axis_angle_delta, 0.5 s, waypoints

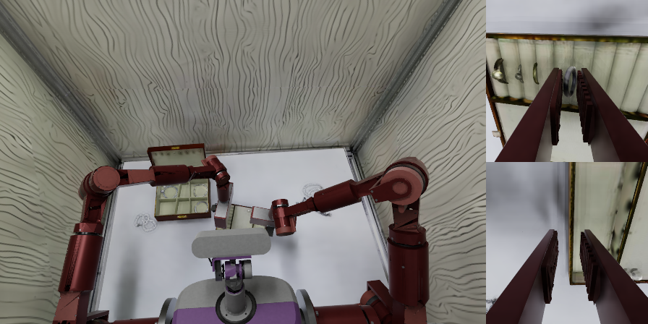R 341 -134 67, 4 4 -100, 24 97 5, 16. L 394 44 40, -16 4 -99, 97 -20 -16, 10. Camera 52 -20 1142, 48 -2 -87, -6 -100 -1

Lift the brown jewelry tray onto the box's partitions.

right position: 0.0 0.0 0.0; gripper: 1.6
left position: -2.0 3.5 2.0; rotation: -0.27 -0.96 -0.02 8.8; gripper: 0.9
